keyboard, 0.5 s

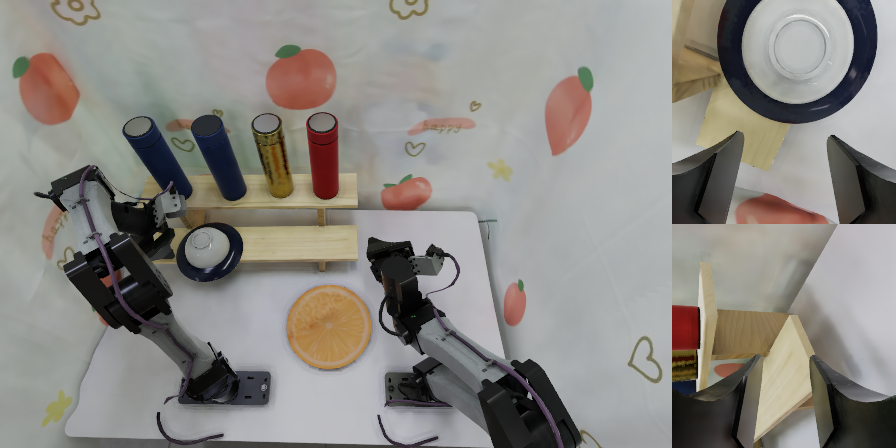R 91 798 426, 1 31 95, 37 88 -29, 39. L -404 775 430, 50 84 21, 38 1 -93, 69. Camera 927, -1 85 52, 100 1 0

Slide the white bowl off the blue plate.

R> d7 f1 s1 e1 j1 x1 L> d1 f6 e1 x1
